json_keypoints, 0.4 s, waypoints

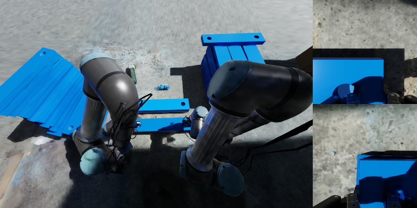R 315 -227 58, 0 0 -100, -13 99 0, 38. L 256 242 60, 0 0 -100, -13 99 0, 39. Camera 84 -10 968, 40 9 -91, 10 -99 -5
{"right": {"points": [314.8, -227.4, 178.5, 318.6, -256.4, 58.5, 311.3, -198.5, 58.5]}, "left": {"points": [256.0, 242.0, 180.2, 252.4, 270.8, 60.1, 260.0, 212.7, 60.2]}}

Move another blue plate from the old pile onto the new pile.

{"right": {"points": [352.4, -224.9, 233.5, 353.9, -234.9, 113.5, 351.3, -214.8, 113.5]}, "left": {"points": [294.1, 245.6, 235.1, 293.1, 255.2, 115.1, 295.7, 235.4, 115.2]}}
